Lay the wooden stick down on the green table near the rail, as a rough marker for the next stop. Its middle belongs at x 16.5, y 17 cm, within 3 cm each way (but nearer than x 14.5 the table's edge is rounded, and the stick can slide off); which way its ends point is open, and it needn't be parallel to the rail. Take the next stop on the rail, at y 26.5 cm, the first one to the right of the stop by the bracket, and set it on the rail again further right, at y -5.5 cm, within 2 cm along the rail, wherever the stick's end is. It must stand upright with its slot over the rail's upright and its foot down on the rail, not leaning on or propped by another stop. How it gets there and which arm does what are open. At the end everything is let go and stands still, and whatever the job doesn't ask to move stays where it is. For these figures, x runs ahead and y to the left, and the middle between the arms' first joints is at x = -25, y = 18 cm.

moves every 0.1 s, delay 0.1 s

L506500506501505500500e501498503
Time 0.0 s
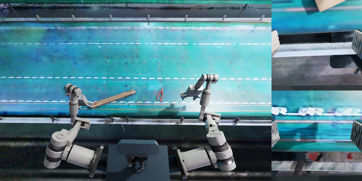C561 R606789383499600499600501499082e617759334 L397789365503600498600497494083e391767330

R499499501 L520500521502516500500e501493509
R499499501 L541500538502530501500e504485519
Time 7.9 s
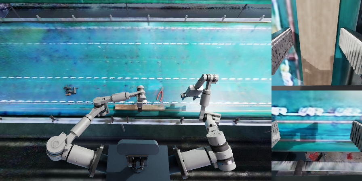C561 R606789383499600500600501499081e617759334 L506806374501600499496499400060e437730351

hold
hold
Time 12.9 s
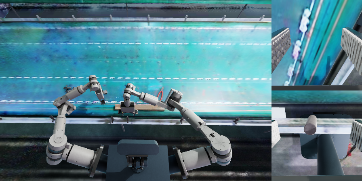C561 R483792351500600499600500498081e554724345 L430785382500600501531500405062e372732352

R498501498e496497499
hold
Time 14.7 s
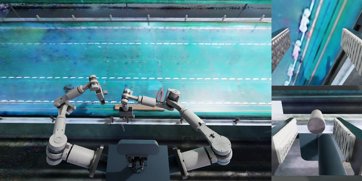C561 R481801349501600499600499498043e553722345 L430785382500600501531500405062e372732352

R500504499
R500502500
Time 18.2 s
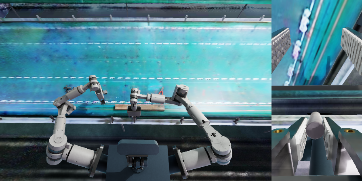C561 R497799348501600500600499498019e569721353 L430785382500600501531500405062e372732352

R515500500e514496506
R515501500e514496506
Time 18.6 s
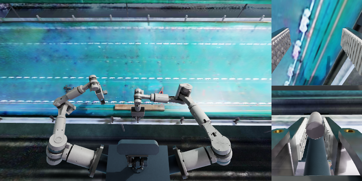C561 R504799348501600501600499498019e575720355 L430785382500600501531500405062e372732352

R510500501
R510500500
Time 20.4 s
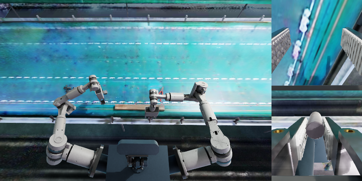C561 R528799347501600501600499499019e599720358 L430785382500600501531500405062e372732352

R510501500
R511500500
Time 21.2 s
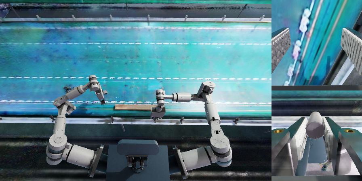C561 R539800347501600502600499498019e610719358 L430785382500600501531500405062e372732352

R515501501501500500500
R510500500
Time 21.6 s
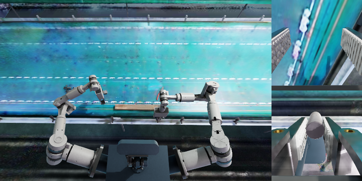C561 R543800347501600503600499499019e614718358 L430785382500600501531500405062e372732352

R515500502
R515500501
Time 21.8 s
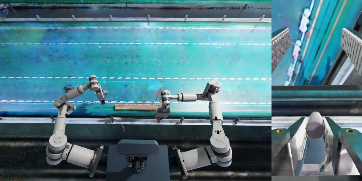C561 R547800347501600503600499498019e618716357 L430785382500600501531500405062e372732352

R515500500
R515500500
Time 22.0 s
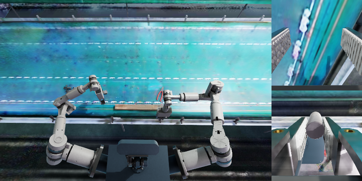C561 R550800347501600503600499498019e621715357 L430785382500600501531500405062e372732352

R514500500
R515501501e513487499
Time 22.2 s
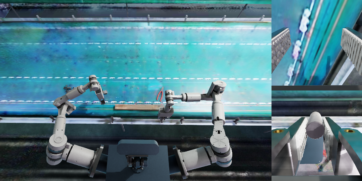C561 R553800347501600503600499498019e624714356 L430785382500600501531500405062e372732352

R511501501501501500500e509486500
R511499502
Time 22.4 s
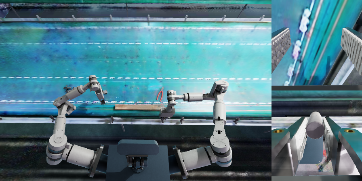C561 R555800347501600503600499498019e626712356 L430785382500600501531500405062e372732352

R512500500
R512501503
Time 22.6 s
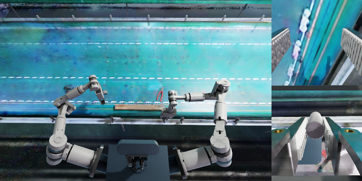C561 R558800347501600503600499498019e628710356 L430785382500600501531500405062e372732352

R512501506
R509501505e508488499
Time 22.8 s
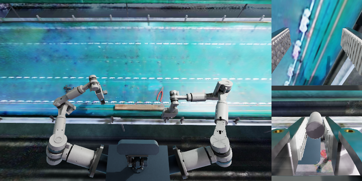C561 R560800347500600503600500498019e630709355 L430785382500600501531500405062e372732352

R507502504e505487500
R504501504
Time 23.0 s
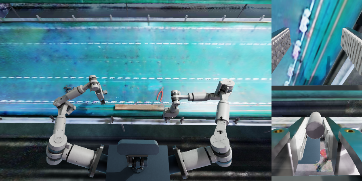C561 R561801347500600502600500498019e632707355 L430785382500600501531500405062e372732352

R502502503
R501502501
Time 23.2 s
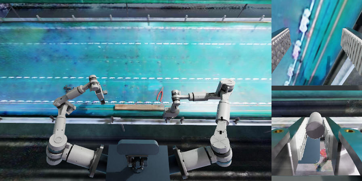C561 R562801347500600502600500498019e632707355 L430785382500600501531500405062e372732352

R500502501
R500501500e497492502
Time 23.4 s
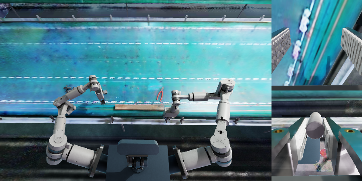C561 R562801347500600502600500498019e632706355 L430785382500600501531500405062e372732352

R500501498e496490503
R500500499501499500521
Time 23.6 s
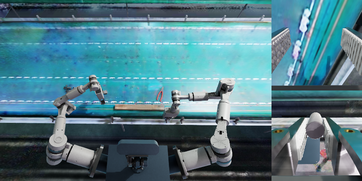C561 R562801347500600503600500498019e632705355 L430785382500600501531500405062e372732352

R500500500500500500521
R500500500500500500517
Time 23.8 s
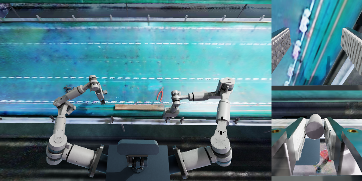C561 R562801348501600504600499498036e631704355 L430785382500600501531500405062e372732352

hold
hold
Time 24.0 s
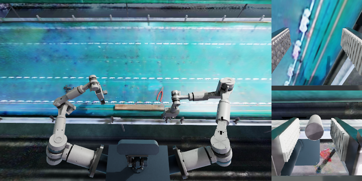C561 R562801348501600504600499498039e631704355 L430785382500600501531500405062e372732352

hold
hold
R500494501500500500517
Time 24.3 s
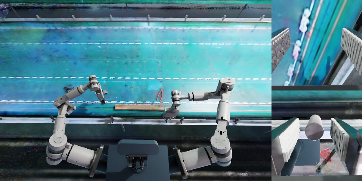C561 R562801348501600504600499498039e631704355 L430785382500600501531500405062e372732352

R500488500500500500517
R500486500498500500517
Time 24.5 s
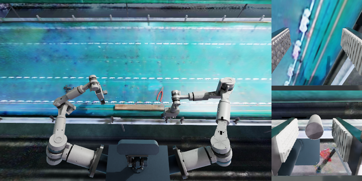C561 R562800348501600504600499498048e631703355 L430785382500600501531500405062e372732352

R500486500495500500507
R500492502497500500500e500486501
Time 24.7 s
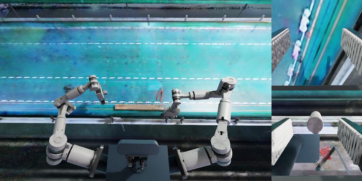C561 R562796347500600500600500499058e632700356 L430785382500600501531500405062e372732352

R500492502500501500506e498484501
R501487501500500499506
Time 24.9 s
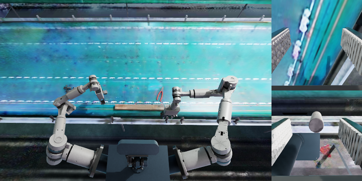C561 R562795348501600499600499498059e632698356 L430785382500600501531500405062e372732352

R500487501500500500505
R500494501
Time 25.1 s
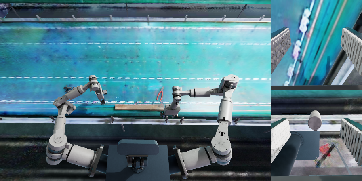C561 R562792348501600499600499498063e632696356 L430785382500600501531500405062e372732352

hold
hold
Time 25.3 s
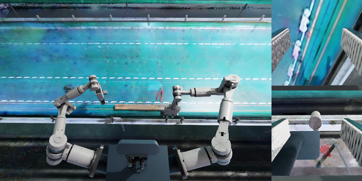C561 R562792348500600499600500498063e632695356 L430785382500600501531500405062e372732352

hold
hold
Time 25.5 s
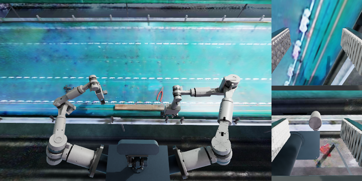C561 R562792348500600499600500498063e632695356 L430785382500600501531500405062e372732352

hold
hold
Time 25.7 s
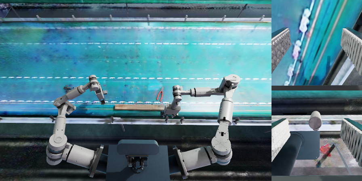C561 R562792348500600499600500498063e632695356 L430785382500600501531500405062e372732352

hold
hold
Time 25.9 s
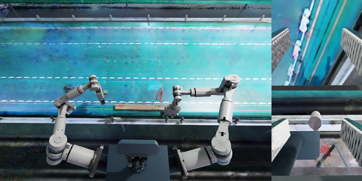C561 R562792348500600499600500498063e632695356 L430785382500600501531500405062e372732352

hold
hold
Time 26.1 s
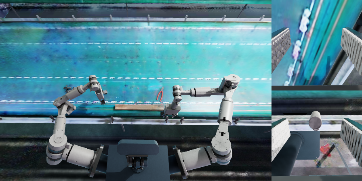C561 R562792348500600499600500498063e632695356 L430785382500600501531500405062e372732352

hold
hold
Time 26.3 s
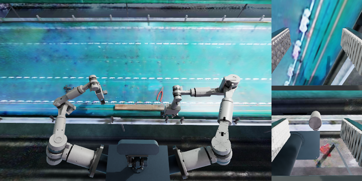C561 R562792348500600499600500498063e632695356 L430785382500600501531500405062e372732352

hold
hold
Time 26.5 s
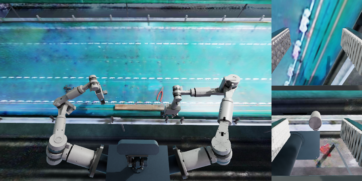C561 R562792348500600499600500498063e632695356 L430785382500600501531500405062e372732352

done
